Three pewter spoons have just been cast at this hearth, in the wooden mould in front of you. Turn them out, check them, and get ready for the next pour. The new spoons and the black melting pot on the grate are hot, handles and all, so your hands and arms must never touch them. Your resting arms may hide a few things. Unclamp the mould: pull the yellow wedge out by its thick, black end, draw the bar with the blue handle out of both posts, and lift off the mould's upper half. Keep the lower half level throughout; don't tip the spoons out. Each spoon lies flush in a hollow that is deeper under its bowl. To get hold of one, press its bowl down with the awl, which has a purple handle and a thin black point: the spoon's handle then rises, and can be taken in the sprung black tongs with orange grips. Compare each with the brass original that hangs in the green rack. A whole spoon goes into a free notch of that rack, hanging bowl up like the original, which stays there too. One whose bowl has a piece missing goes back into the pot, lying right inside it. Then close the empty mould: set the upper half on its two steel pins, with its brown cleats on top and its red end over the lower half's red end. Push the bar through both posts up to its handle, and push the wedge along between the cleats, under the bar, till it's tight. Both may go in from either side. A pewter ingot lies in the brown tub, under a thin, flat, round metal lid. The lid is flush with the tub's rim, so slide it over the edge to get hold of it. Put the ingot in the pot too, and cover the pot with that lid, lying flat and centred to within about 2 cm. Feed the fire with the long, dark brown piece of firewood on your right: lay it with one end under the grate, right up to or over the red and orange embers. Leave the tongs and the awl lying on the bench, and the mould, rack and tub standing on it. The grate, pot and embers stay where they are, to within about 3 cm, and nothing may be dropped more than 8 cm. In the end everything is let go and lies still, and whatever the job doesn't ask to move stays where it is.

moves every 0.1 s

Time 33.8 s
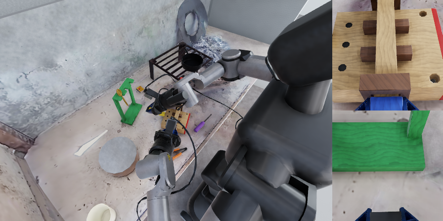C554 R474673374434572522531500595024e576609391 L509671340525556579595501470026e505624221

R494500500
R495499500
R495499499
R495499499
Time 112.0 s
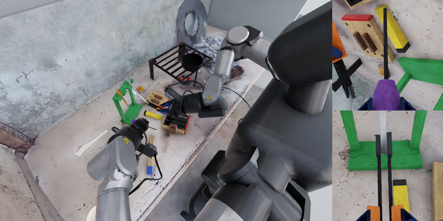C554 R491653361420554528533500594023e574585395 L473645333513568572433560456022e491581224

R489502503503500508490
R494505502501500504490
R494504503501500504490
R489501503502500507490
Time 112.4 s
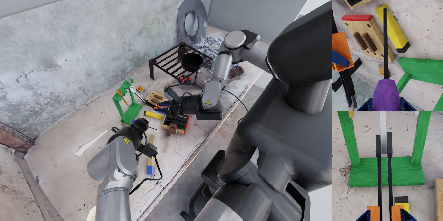C554 R487653363416545529533501595023e573589394 L473645333513568572433560456022e491581224

R494504502502501505490
R494504502502501505490
R491502502502500506490
R493503503502500505490e504518500
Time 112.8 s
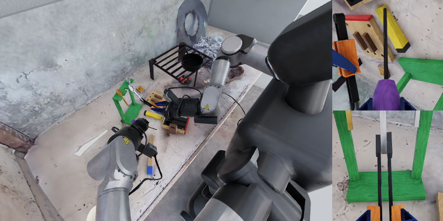C554 R483653364412535531533500594023e572594393 L473645333513568572433560456022e491581224

R494503502501500505490e505519501
R494503502500501505490
R493503502501500504490
R494502502502500504490
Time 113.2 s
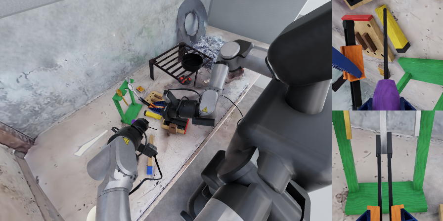C554 R480654365410529531533501594023e573599392 L473645333513568572433560456022e491581224

R495502501501500504490e504514499
R496502500501500503490e505516499
R496503501500500503490
R496502500500500503490
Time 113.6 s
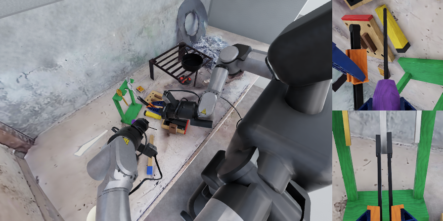C554 R478654366408524532533501594023e574603392 L473645333513568572433560456022e491581224

R496502500501500502490
R496501500501500502490
R497501500e504510499
R498502499500500502490e505512500
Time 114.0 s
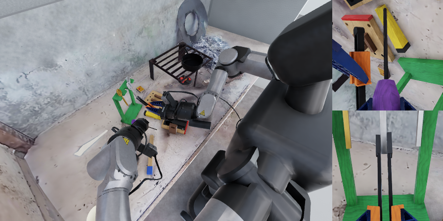C554 R477654367408521532533500594023e575606391 L473645333513568572433560456022e491581224

R498501500500500503490
R497501500
R497502500500500502490
R496501500500500503490
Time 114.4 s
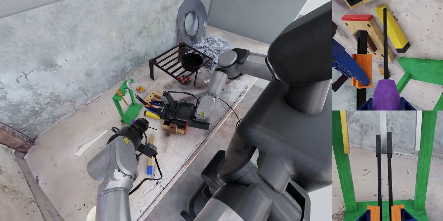C554 R475654367407516533533501594023e575609391 L473645333513568572433560456022e491581224

R497502500501500502490
R497501499501500502490e504511498
R497501499500500502490e505512498
R499503500
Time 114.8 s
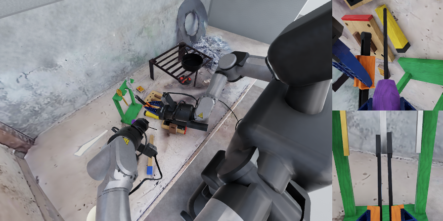C554 R474655368407514533533500594023e576612390 L473645333513568572433560456022e491581224

hold
R499500498
R499499498
R499499498
R500500498
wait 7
R494500502
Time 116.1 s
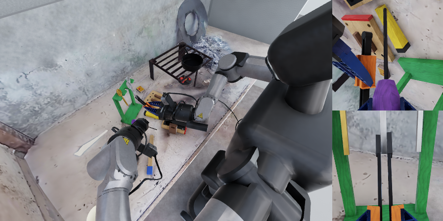C554 R474655367406514533533501594023e576612390 L473645333513568572433560456022e491581224

R489500504500499501490
R492499505
R493498504
R492499503
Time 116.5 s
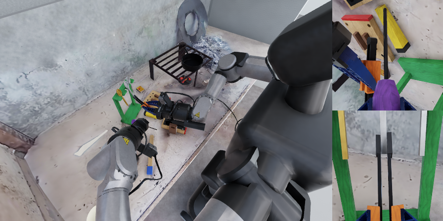C554 R471655369406513532532501595023e576612389 L473645333513568572433560456022e491581224

R491499504
R492500504
R493500503
R494501503
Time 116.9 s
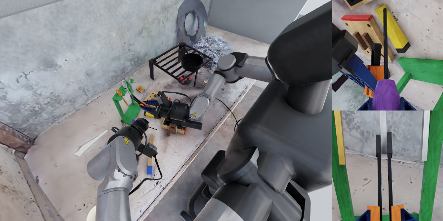C554 R468655370406513532532501595023e575612388 L473645333513568572433560456022e491581224

R496503502
R498504502
R499503500501500500514
R500502500
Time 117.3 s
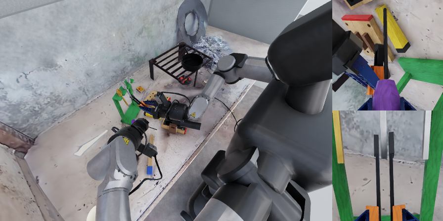C554 R467656370406512532532501595025e574612387 L473645333513568572433560456022e491581224

hold
R500501502500500499488
R500501502500500499487
R500500501500500500491
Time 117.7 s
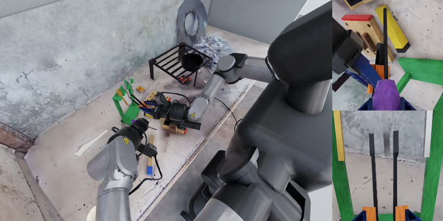C554 R467657370406513532532501595029e574612387 L473645333513568572433560456022e491581224

hold
hold
hold
R500499502500501500506
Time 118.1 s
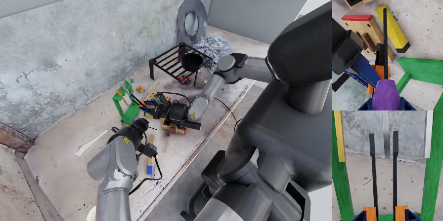C554 R467656370406513532532501595029e574612387 L473645333513568572433560456022e491581224

hold
R506500499
R511500496
R509502497
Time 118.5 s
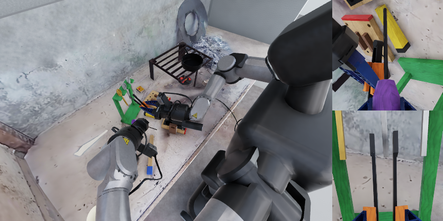C554 R469656369406513532533501594028e575613388 L473645333513568572433560456022e491581224

R509502498
R512501498
R509501498e508506504
R509501498500499498504e508504505
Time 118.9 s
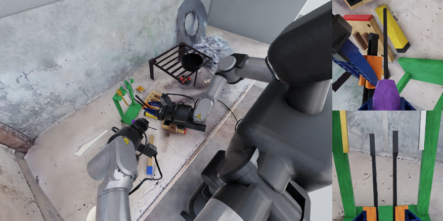C554 R473656368406513532532500595028e577614389 L473645333513568572433560456022e491581224

R512501499499500497500
R509501499
R509501499498500496500
R513501499497500492500
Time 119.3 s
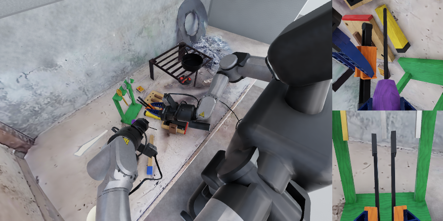C554 R477658367407520532533501595026e579613391 L473645333513568572433560456022e491581224

R508498500498500495500
R507496499498500495500
R512500500498500492500
R507497500499500496500
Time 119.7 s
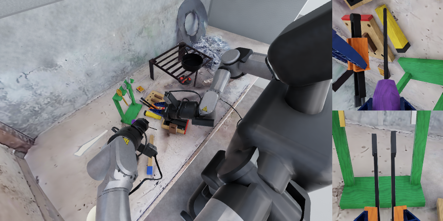C554 R481658367410529531533500595026e580609395 L473645333513568572433560456022e491581224

R508498500498500495500
R512500499497500492500
R513496499497500492500
R513497499497500492500
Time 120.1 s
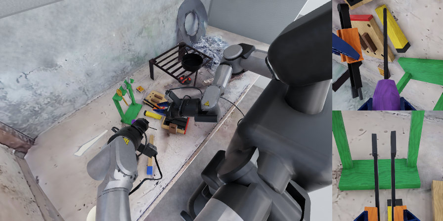C554 R486659366413539530533501594026e581606397 L473645333513568572433560456022e491581224

R507497500499499495500
R508497500499499495500
R512500499497500492500
R507497499498500496500
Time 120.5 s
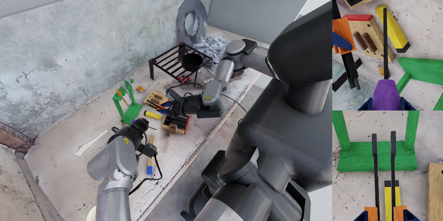C554 R491659366418549528532501595026e582601399 L473645333513568572433560456022e491581224

R507496500499500496500
R512500500498500492500
R507497500498500495500
R507496500498500496500
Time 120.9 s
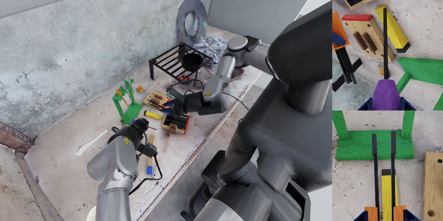C554 R495659365422557527533500594026e582598400 L473645333513568572433560456022e491581224

R512500498498500492500
R513498498497499491500
R512496499497499492500
R507496501499500496500
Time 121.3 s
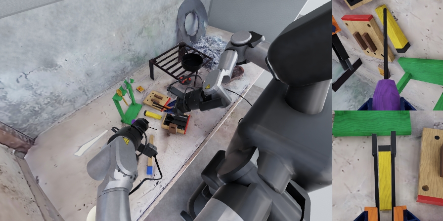C554 R500659365430567524532500595026e583593402 L473645333513568572433560456022e491582224

R507497499499500496500 L503502505
R512500499497500492500 L506504510
R513498500497500491500 L509503513500499500490
R512497500497500492500 L509503513
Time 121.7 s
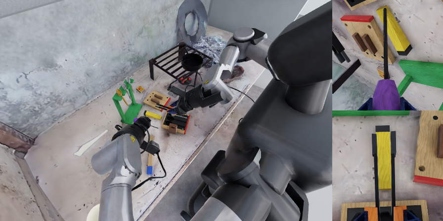C554 R505660364437575522532500595026e584590402 L475647336512568572434560454022e490583225

R507497500499500496500 L506501508
R507498500498500496500 L506502508501500500490
R512500498497500492500 L506503510501499500490
R513498499497500491500 L509504512500499500490
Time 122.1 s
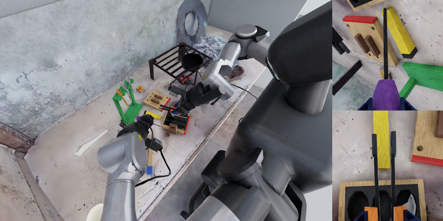C554 R510660363445581519532500595026e584588403 L477648340511568573434560454022e488585227

R512497500498500492500 L509503513
R506497502499500496500 L506501509
R507498501498500495500 L505501508501499500490
R512500500497500492500 L506503510
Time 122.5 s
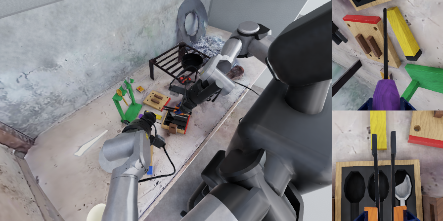C554 R515660363455588515532500595026e585585404 L480649344509568573436560452022e487588229

R506498500499501496500 L507502508
R506498501499501495500 L506502508
R512499499497500492500 L507504510500499500490
R506498500498500496500 L507502508
